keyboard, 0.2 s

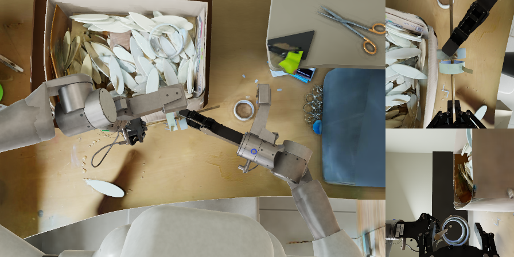R -17 957 217, -91 2 41, 2 100 1, 70. L -112 937 189, 26 96 6, 26 0 -97, 4. Camera 1105, 0 98 19, 100 0 0

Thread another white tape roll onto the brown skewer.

L> x4
